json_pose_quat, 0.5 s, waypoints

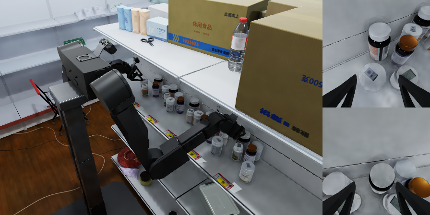R 517 -419 138, 80 -14 -58, -17 -98 0, 65. L 459 349 112, 73 -38 -57, -48 -88 -2, 67. Camera -298 -921 870, 49 67 -56, 81 -59 0
{"right": {"position": [0.517, -0.419, 0.138], "rotation": [0.039, 0.886, -0.078, 0.455], "gripper": 0.065}, "left": {"position": [0.459, 0.349, 0.112], "rotation": [0.106, 0.858, -0.222, 0.451], "gripper": 0.067}}

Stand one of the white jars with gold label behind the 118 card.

{"right": {"position": [0.527, -0.433, 0.131], "rotation": [0.039, 0.888, -0.081, 0.451], "gripper": 0.066}, "left": {"position": [0.462, 0.359, 0.101], "rotation": [0.120, 0.864, -0.230, 0.433], "gripper": 0.068}}
